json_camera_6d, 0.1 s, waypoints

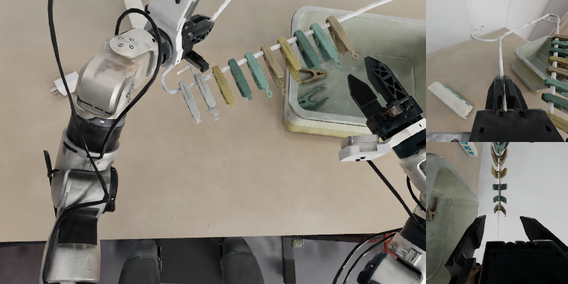R 215 -99 522, -48 -85 22, -8 -21 -97, 64. L -9 -184 554, 58 -50 64, 76 62 -20, 6. Camera 701, 4 -24 -97
{"right": {"position": [0.215, -0.099, 0.522], "rotation": [-0.872, 0.488, -0.027, -0.085, -0.206, -0.975], "gripper": 0.064}, "left": {"position": [-0.009, -0.184, 0.554], "rotation": [0.298, -0.606, -0.738, 0.761, 0.617, -0.200], "gripper": 0.006}}

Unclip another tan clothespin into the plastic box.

{"right": {"position": [0.201, -0.131, 0.532], "rotation": [-0.877, 0.481, -0.022, -0.087, -0.204, -0.975], "gripper": 0.062}, "left": {"position": [-0.009, -0.184, 0.554], "rotation": [0.295, -0.606, -0.738, 0.757, 0.620, -0.206], "gripper": 0.000}}
